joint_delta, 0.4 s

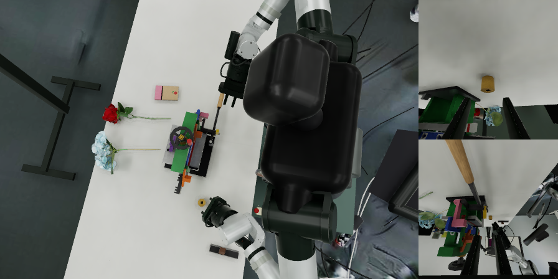R joints -34 -87 66 -122 -112 17 10, 202 -170 189, 8 68 -72, -100 9 -3, 21. L joints 11 53 -31 -119 -177 -36 53, 195 251 74, 47 -18 -87, 33 94 -1, 53. Camera 198 234 1250, 5 -22 -97, -98 -22 0

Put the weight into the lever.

R500500500500500500500501 L422478473609586556621501
